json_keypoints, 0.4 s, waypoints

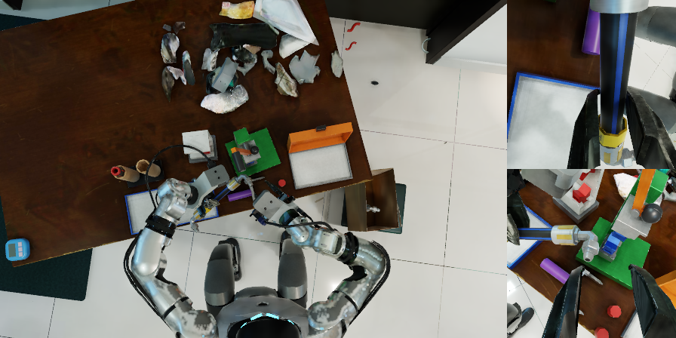R 310 -21 185, 67 52 -53, 69 -70 18, 36. L 292 110 84, -13 -51 -85, -83 -41 37, 18. Camera 261 5 1189, 10 -1 -99, -5 -100 0
{"right": {"points": [229.5, -83.9, 247.8, 290.7, -1.6, 179.4, 329.4, -41.0, 189.8]}, "left": {"points": [307.3, 171.1, 186.1, 275.9, 102.5, 90.9, 307.2, 118.1, 76.8]}}

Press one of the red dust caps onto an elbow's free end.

{"right": {"points": [255.7, -119.0, 180.2, 275.2, -60.4, 73.6, 318.9, -95.9, 76.9]}, "left": {"points": [307.3, 171.1, 186.2, 283.3, 106.0, 87.7, 299.9, 114.3, 80.2]}}
